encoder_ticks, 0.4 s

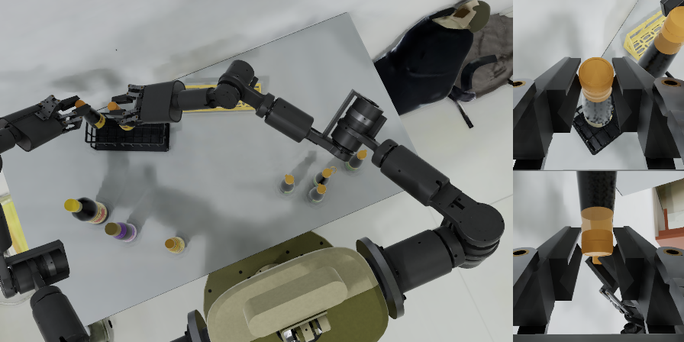R joints -21 111 53 -34 53 48 150, 610 203 297, 42 73 -54, -87 50 1, 23. L joints -148 -72 114 -72 -63 86 35, 651 291 296, 36 -60 -71, -86 -50 -1, 22. Camera 121 34 1503, 17 -7 -98, -39 -92 0
1808,3305,2655,1658,2651,2595,3759,23,365,1234,3339,1224,1332,3025,2443,22

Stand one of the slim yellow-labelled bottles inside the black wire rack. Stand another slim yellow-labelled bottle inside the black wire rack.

1784,3306,2659,1674,2662,2571,3720,16,398,1236,3340,1210,1340,3002,2448,17
